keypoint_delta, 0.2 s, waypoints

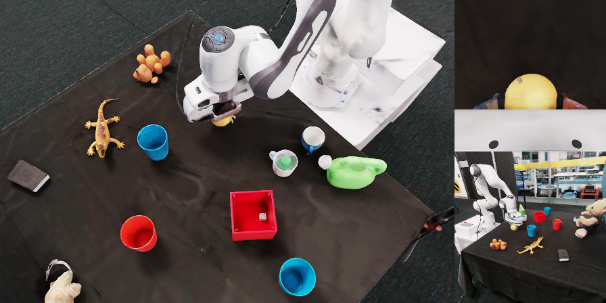R -18 810 533, -1 100 0, 89 0 46, 59. Camera 851, 0 89 45, 100 0 0

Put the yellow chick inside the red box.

R498503500505500502493501495
